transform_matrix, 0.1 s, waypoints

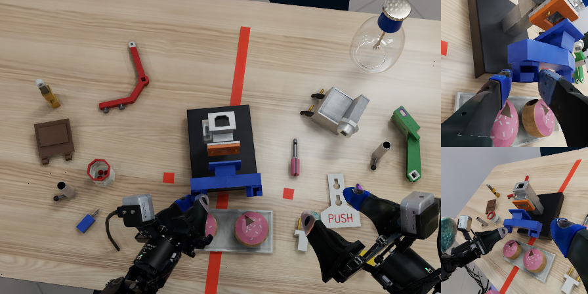R 221 -146 243, 65 73 -22, 52 -64 -57, 90. L 242 36 82, 88 -35 -33, -4 -73 68, 26. Camera 60 -25 895, 32 4 -95, 12 -99 0
right matrix: 0.551 0.523 0.651 0.221 -0.254 -0.638 0.727 -0.146 0.795 -0.566 -0.219 0.243; gripper: 0.090
left matrix: 0.483 -0.038 0.875 0.242 0.586 -0.729 -0.355 0.036 0.651 0.684 -0.329 0.082; gripper: 0.026

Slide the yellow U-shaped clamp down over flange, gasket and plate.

right matrix: 0.552 0.521 0.651 0.221 -0.256 -0.638 0.727 -0.145 0.794 -0.567 -0.218 0.244; gripper: 0.091
left matrix: 0.476 -0.042 0.878 0.253 0.585 -0.731 -0.352 0.038 0.657 0.681 -0.323 0.082; gripper: 0.012
